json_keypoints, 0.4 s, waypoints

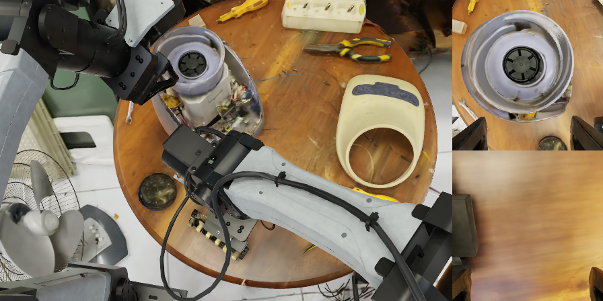R 178 38 51, 12 -7 -99, 90 -41 14, 86. L 313 184 237, 42 -31 -85, -60 -80 0, 61. Camera 13 -3 730, 35 13 -93, 16 -98 -8
{"right": {"points": [164.6, 46.6, 170.1, 131.0, 59.7, 44.0, 226.0, 16.1, 58.4]}, "left": {"points": [262.6, 221.8, 339.6, 288.5, 152.1, 237.2, 337.1, 216.4, 237.5]}}

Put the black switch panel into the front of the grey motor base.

{"right": {"points": [137.2, 83.9, 186.5, 104.6, 99.6, 60.4, 198.3, 52.0, 74.9]}, "left": {"points": [262.6, 222.1, 339.5, 288.7, 152.5, 237.2, 337.0, 216.4, 237.4]}}
